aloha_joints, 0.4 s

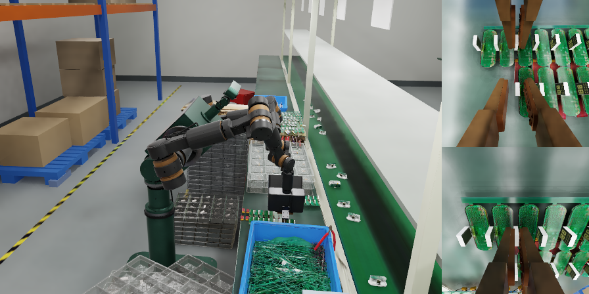R joints 65 88 121 91 138 -26 -43, 581 -167 27, -1 21 -98, -100 -2 0, 3. L joints -60 102 26 -77 -119 36 11, 581 -113 39, 1 -51 -86, -100 -3 1, 13. Base. Camera 512 -1614 865, -13 93 -34, 99 13 0
[-1.045, 1.783, 0.458, -1.341, -2.069, 0.626, 0.201, 0.18, 1.142, 1.535, 2.107, 1.589, 2.400, -0.456, -0.753, 0.04, 0.000, 0.000, 0.000]

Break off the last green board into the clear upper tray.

[-1.040, 1.784, 0.463, -1.341, -2.066, 0.621, 0.203, 0.14, 1.142, 1.534, 2.107, 1.589, 2.400, -0.456, -0.753, 0.00, 0.000, 0.000, 0.001]
